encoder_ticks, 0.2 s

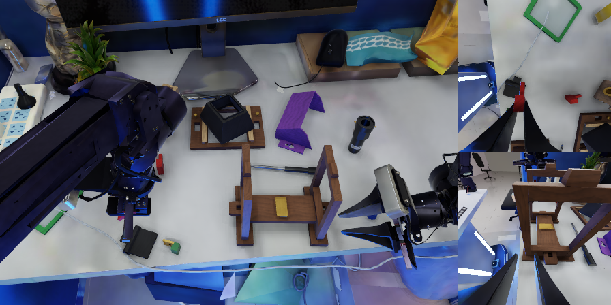R joints -27 110 53 -59 -66 -122, 278 -268 65, 24 89 -38, 97 -26 1, 27. L joints -38 135 126 -85 -16 -118, 385 74 87, 8 24 -97, 98 -17 3, 12. Camera 71 -12 607, 59 -15 -80, -25 -97 0
1738,3303,2647,1379,1300,665,27,1612,3581,3487,1084,1862,709,12

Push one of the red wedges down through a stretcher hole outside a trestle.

1738,3303,2647,1379,1300,665,27,1604,3601,3533,1092,1955,707,0
